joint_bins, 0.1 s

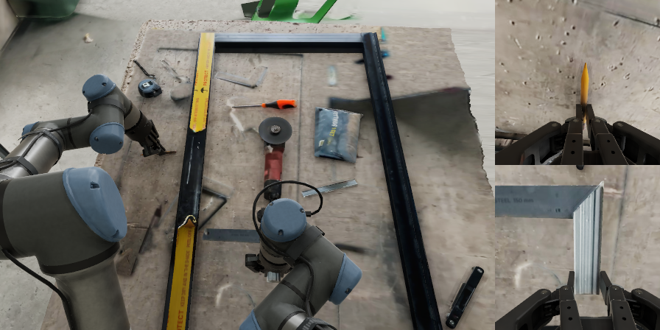R joints -41 -91 -129 -49 89 46, 372 -79 91, 2 0 -100, 5 -100 0, 32. L joints -75 -133 -80 -58 72 -87, 747 275 21, 7 -31 -95, 98 21 0, 7. Camera 75 -35 1014, 54 4 -84, 6 -100 0

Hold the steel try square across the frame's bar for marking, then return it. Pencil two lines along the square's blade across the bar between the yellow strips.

128 118 123 143 128 128 0 128 128 128 128 128 128 1
